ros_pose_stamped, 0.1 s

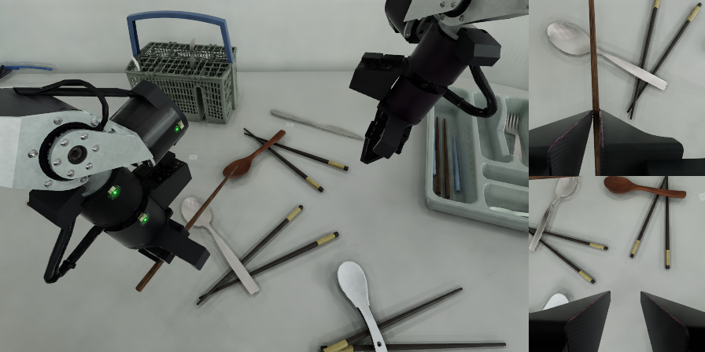R 400 -157 138, 13 23 -96, 89 -45 2, 32. L 268 131 86, 22 -12 -97, -50 -87 -1, 5. Camera 28 -1 467, 70 0 -72, 0 -100 0
right_pose: {position: {x: 0.4000, y: -0.1566, z: 0.1376}, orientation: {x: -0.844, y: -0.520, z: -0.118, w: 0.064}}
right_gripper: {position: 0.0322}
left_pose: {position: {x: 0.2677, y: 0.1307, z: 0.0860}, orientation: {x: 0.958, y: -0.256, z: 0.123, w: 0.029}}
left_gripper: {position: 0.0051}

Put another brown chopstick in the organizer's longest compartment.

right_pose: {position: {x: 0.3888, y: -0.1261, z: 0.1426}, orientation: {x: -0.786, y: -0.604, z: -0.106, w: 0.078}}
right_gripper: {position: 0.0323}
left_pose: {position: {x: 0.2972, y: 0.1132, z: 0.0920}, orientation: {x: 0.906, y: -0.403, z: 0.118, w: 0.052}}
left_gripper: {position: 0.0000}
